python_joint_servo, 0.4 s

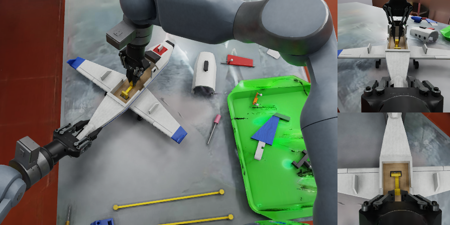R joints -143 -76 93 55 36 -1 -70, 585 -35 78, -11 21 -97, 87 49 1, 12. L joints 2 -22 56 -103 -61 6 20, 498 113 73, 44 -74 -51, -86 -51 0, 39. Camera 113 41 900, 38 -16 -91, -38 -92 0
right.servo_j([-2.501, -1.318, 1.618, 0.953, 0.625, -0.017, -1.219])
right.gripper.move(0.012)
left.servo_j([0.035, -0.377, 0.975, -1.791, -1.057, 0.100, 0.350])
left.gripper.move(0.039)

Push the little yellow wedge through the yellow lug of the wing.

right.servo_j([-2.504, -1.325, 1.631, 0.984, 0.637, -0.036, -1.207])
right.gripper.move(0.000)
left.servo_j([0.035, -0.378, 0.974, -1.790, -1.058, 0.098, 0.350])
left.gripper.move(0.027)
